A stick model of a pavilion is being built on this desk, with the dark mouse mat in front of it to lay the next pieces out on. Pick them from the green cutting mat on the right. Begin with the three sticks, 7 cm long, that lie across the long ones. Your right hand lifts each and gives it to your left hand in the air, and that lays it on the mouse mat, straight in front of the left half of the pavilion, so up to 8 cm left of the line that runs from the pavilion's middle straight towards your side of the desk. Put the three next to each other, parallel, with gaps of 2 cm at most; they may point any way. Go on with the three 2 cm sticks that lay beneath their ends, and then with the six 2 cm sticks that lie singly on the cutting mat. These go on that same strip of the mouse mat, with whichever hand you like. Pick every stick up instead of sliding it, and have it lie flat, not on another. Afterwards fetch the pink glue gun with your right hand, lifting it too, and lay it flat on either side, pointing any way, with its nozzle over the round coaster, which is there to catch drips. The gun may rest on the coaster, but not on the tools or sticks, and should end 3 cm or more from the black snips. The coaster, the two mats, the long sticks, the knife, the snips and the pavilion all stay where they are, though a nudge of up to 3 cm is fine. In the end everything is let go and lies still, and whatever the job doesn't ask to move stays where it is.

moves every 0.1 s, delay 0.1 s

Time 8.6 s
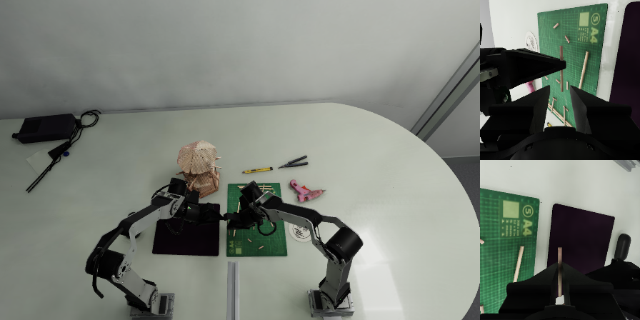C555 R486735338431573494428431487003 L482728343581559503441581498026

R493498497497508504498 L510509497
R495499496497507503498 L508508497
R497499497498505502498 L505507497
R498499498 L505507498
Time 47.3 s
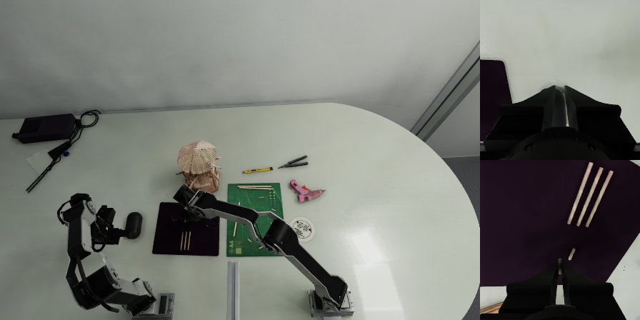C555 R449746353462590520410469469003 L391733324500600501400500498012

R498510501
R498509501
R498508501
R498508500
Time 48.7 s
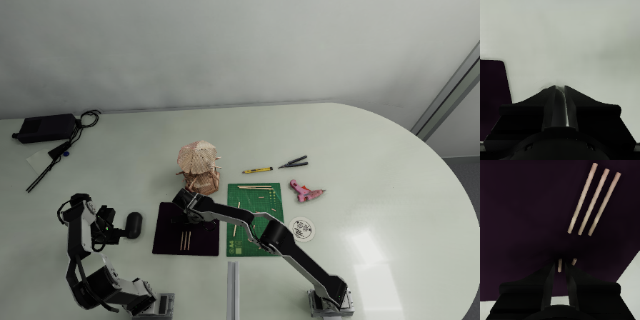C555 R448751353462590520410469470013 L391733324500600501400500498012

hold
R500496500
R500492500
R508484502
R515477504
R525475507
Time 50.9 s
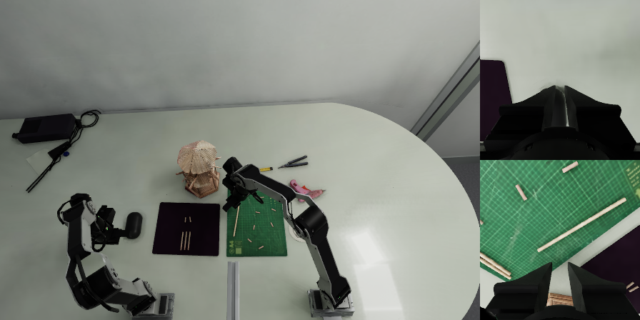C555 R492742366474596504437486424020 L391733324500600501400500498012

R528500513500484494500
R528501514501483494500
R528501514501483494500
R528502513501484493500
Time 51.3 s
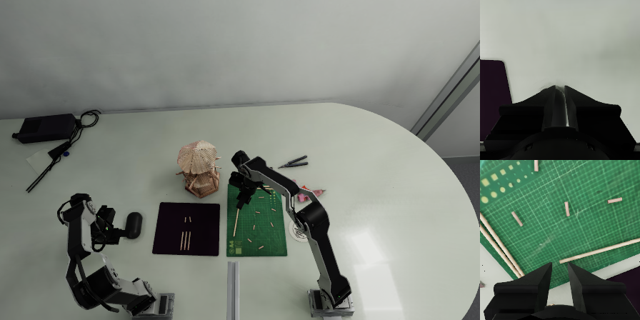C555 R503743370482598499461492408020 L391733324500600501400500498012

R528503513500484493500
R518501509500491496500
R515502509500493497500
R516502508500489496500
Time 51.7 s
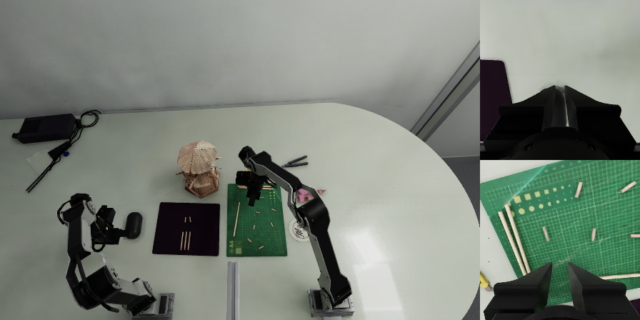C555 R511744374490599497479495402020 L391733324500600501400500498012

R516503508500490496500
R511502506500495498500
R509503505500495498500
R508503504501494498500
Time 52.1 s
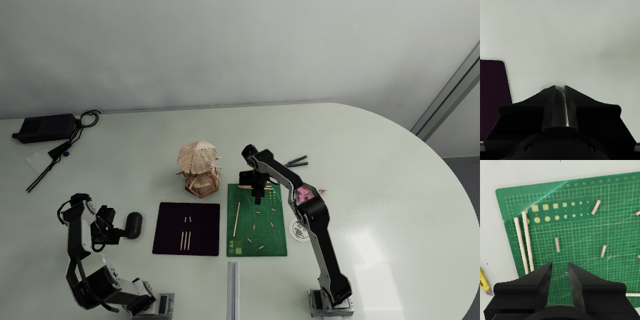C555 R514746376494600496490496401020 L391733324500600501400500498012

R507504504500495498500
R507504503500495498500
R507505504500494497500
R507504504501494498500
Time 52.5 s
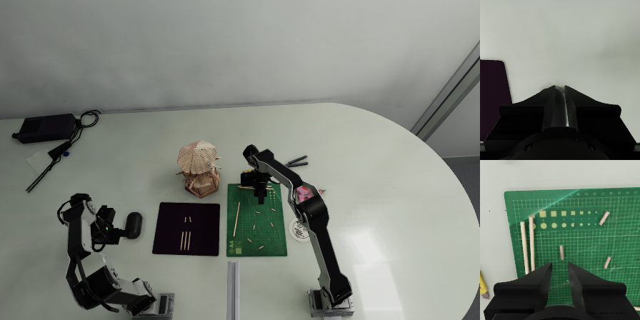C555 R517748378498600496499496400020 L391733324500600501400500498012

R505502503501496499500
R503500502
R502499501
R502499501
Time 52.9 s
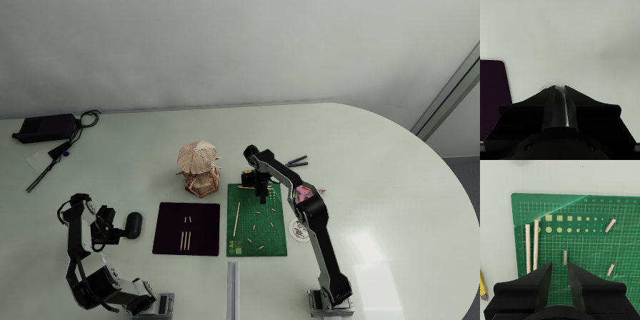C555 R518749378499600497504497400020 L391733324500600501400500498012

R502499501
R502499501
R501499501
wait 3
R501501496
R501504491
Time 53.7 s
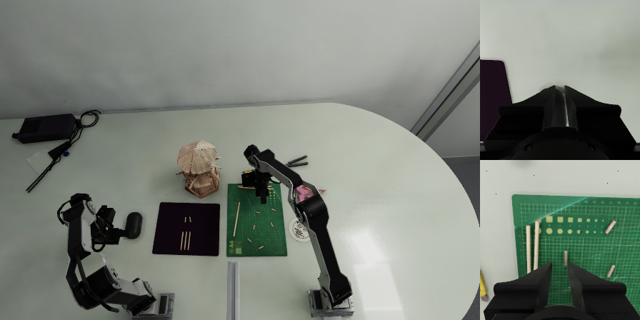C555 R518749379499600497504497400020 L391733324500600501400500498012

R501507492
R500509495
R499508499
R499508499
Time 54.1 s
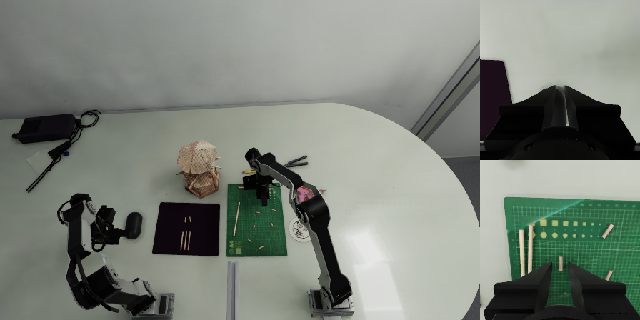C555 R519751377499600497504498400020 L391733324500600501400500498012

R499505499499501500480
R500503498499501499480
R500502498499501499492
hold
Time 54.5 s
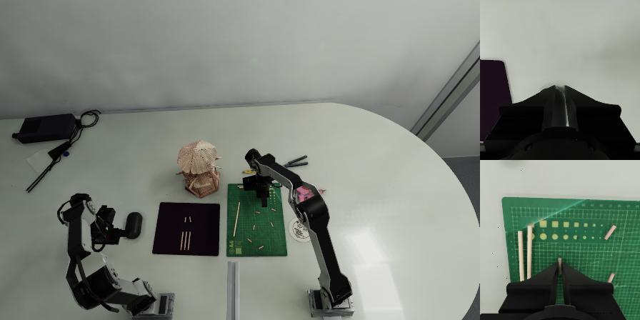C555 R519752377499600497504497400003 L391733324500600501400500498012

hold
hold
R499495498
R499489498
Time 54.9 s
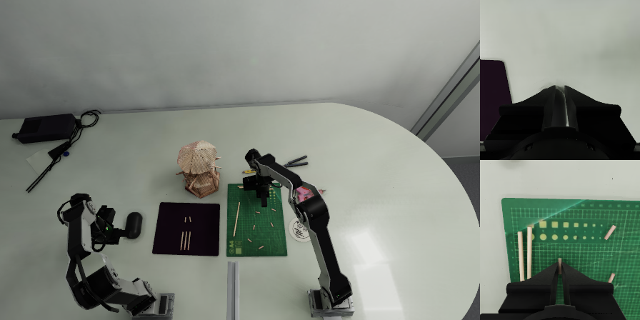C555 R519752377500600497503497400003 L391733324500600501400500498012

R493483498500504502498
R486479499501509504498
R479480496502514506498
R475483494502517506498
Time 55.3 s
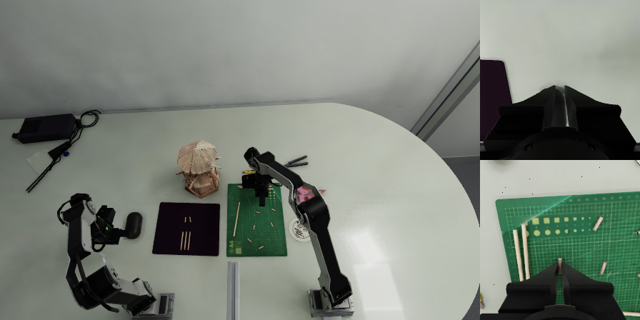C555 R518749376499600495496495400003 L391733324500600501400500498012

R473487492501518507498
R472490492501517507498
R472492492501517507498
R472493491500518507498
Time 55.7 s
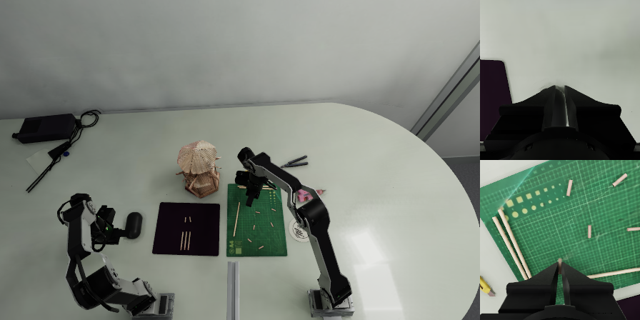C555 R508744373489599498465494406003 L391733324500600501400500498012

R472494491500518507498
R472495491501517506498
R472495490501517506498
R472495489501517507498
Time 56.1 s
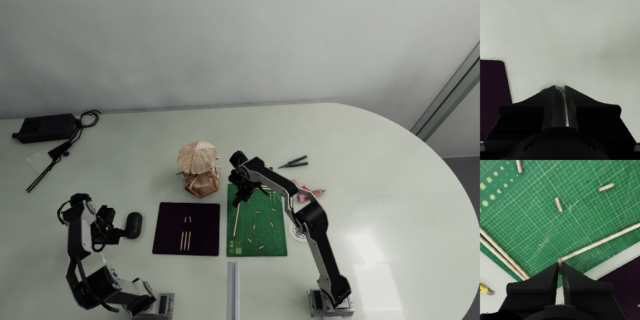C555 R499743370481598502441490420003 L391733324500600501400500498012

R472495490501517507498
R472495490501517507498
R472496490500517507498
R472496489500517506498
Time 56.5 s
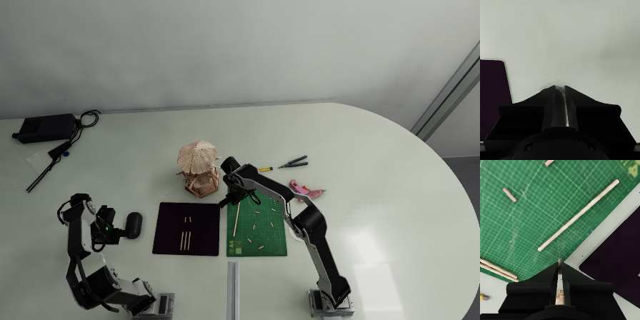C555 R490742367474596508422484439003 L391733324500600501400500498012

R472497489501517506498
R472497489501517506498
R469498488501513505498
R467499487501509504498
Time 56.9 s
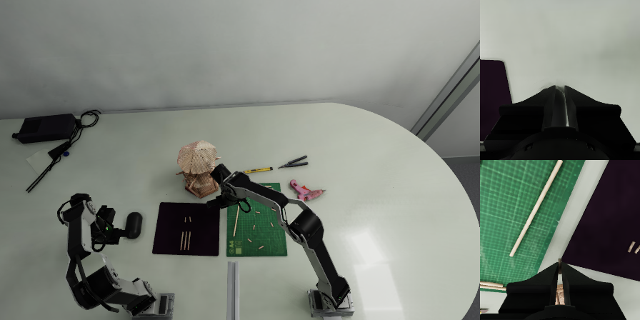C555 R481742363470594515410477463003 L391733324500600501400500498012

R463500486501503502498
R460501486
R459503485
R461506485
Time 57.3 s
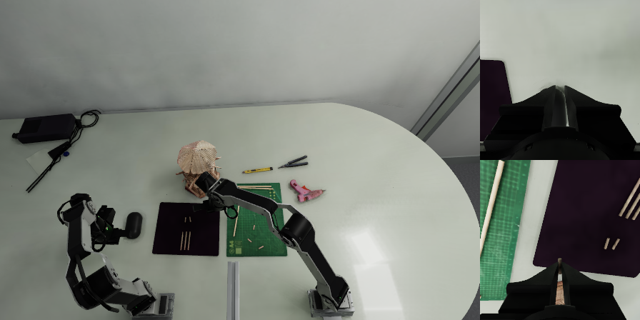C555 R468742359469593518408476468003 L391733324500600501400500498012

R474505489
R479508491
R482509493
R482510494
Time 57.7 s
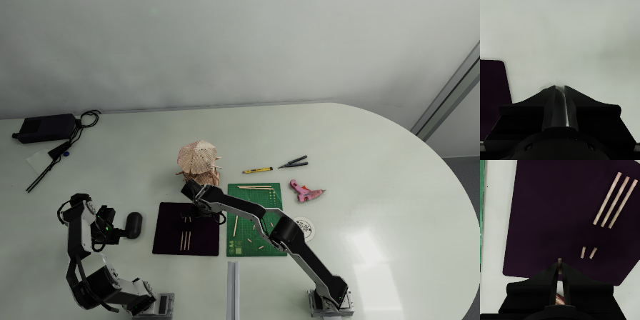C555 R459744355469593517409476467003 L391733324500600501400500498012

R485509494
R490509495
R494508497
R496507499
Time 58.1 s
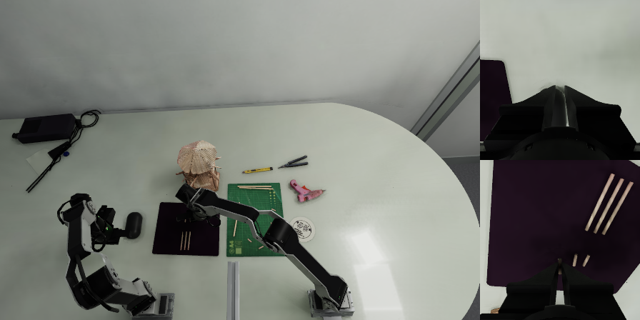C555 R455748353469594517409476467003 L391733324500600501400500498012

R496507500
R496506500
R497507499
R497505499
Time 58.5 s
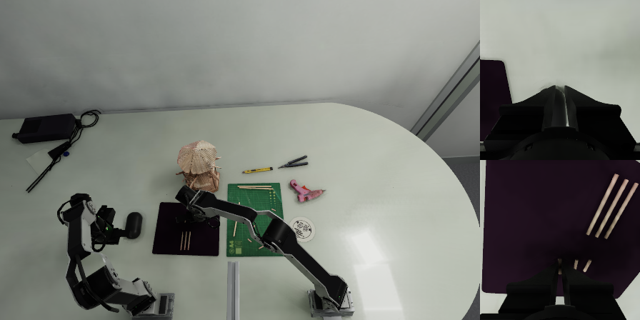C555 R454751353469594517409476467003 L391733324500600501400500498012

R498502499
R498501499
R498500499
hold
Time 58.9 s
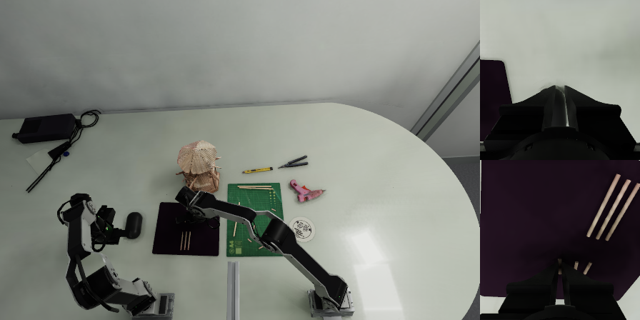C555 R453752353469594517409476467003 L391733324500600501400500498012

R498499500
R498499500
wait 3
R500499500500500501514
R500500500500500501510
R501500500500500500507
R502501500
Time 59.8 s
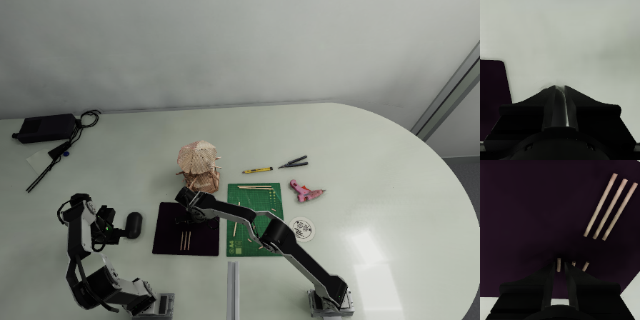C555 R453751353468593517409475467012 L391733324500600501400500498012

hold
hold
R501495500
R501491500
R507482497499499499500
